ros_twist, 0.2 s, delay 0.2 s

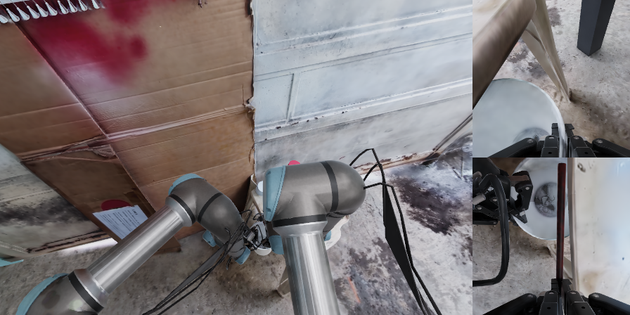R 413 -95 503, -23 -12 -97, 48 -88 0, 7. L 436 1 366, -29 -49 -83, -79 61 -8, 10. Camera 121 -12 1663, 56 11 -82, 11 -99 -6

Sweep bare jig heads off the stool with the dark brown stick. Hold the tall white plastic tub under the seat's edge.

right_twist: {linear: {x: 0.007, y: -0.011, z: 0.042}, angular: {x: -0.17, y: -0.17, z: 0.02}}
right_gripper: {position: 0.000}
left_twist: {linear: {x: 0.000, y: 0.000, z: 0.000}, angular: {x: 0.00, y: 0.00, z: 0.00}}
left_gripper: {position: 0.000}
